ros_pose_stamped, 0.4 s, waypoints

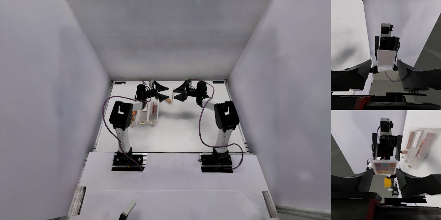R 408 -28 234, 25 97 -4, 2 -4 -100, 71. L 428 30 225, 33 -94 1, 6 4 100, 82. Camera -196 25 966, 54 2 -84, 0 -100 -2
right_pose: {position: {x: 0.4083, y: -0.0279, z: 0.2343}, orientation: {x: -0.715, y: 0.081, z: -0.099, w: 0.687}}
right_gripper: {position: 0.0707}
left_pose: {position: {x: 0.4282, y: 0.0305, z: 0.2250}, orientation: {x: 0.688, y: 0.144, z: 0.096, w: 0.705}}
left_gripper: {position: 0.0822}

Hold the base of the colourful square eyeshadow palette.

right_pose: {position: {x: 0.4080, y: -0.0275, z: 0.2343}, orientation: {x: -0.715, y: 0.081, z: -0.099, w: 0.687}}
right_gripper: {position: 0.0295}
left_pose: {position: {x: 0.4256, y: 0.0236, z: 0.2288}, orientation: {x: 0.688, y: 0.126, z: 0.098, w: 0.708}}
